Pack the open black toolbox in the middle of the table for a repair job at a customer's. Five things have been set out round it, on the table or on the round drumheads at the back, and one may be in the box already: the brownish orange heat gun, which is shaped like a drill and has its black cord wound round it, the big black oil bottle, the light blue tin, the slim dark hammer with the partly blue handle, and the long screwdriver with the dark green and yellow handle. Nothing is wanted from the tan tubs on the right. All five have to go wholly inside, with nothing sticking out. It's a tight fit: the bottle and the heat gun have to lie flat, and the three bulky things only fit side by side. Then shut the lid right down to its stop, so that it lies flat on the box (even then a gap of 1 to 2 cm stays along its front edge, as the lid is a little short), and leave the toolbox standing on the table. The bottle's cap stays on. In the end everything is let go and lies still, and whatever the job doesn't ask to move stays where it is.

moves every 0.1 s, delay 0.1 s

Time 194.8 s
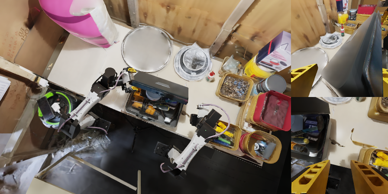C580 R582798275506593535599499487040 L493794328591536519520502402091

L477528493
L476529494502500501500
L478526494
L480527489
L480528485503501500500
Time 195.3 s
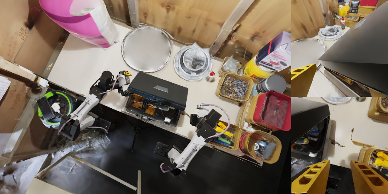C580 R582798275506593535599499487040 L486807327590539520521500402094

L481525486
L483528483
L484529482
L487524482
L489525483
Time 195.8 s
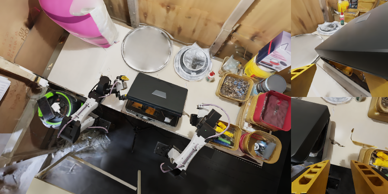C580 R582798275506593535599499487040 L481818322590540520521501402094

L491524485
L489527484
L488528484
L486520488
L484513490
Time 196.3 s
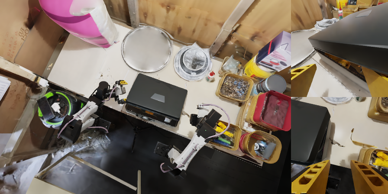C580 R582798275506593535599499487040 L478827317590539521522503402094

L483507491
L483504489
L488501489501503499500
L489500488501504499500
L490501488501504498500
